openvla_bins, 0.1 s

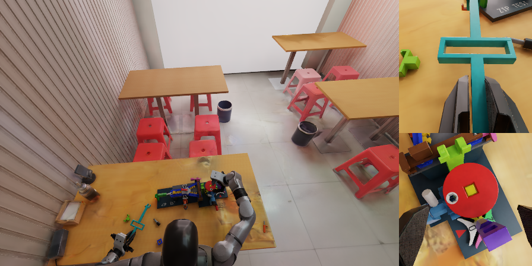R 92 305 1011, -52 42 74, 29 -74 61, 82. L -359 539 926, 33 -34 88, 94 24 -26, 12. Camera 1085, -3 -67 -74

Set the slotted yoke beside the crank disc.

127 123 120 133 123 125 157 132 124 120 128 133 130 0
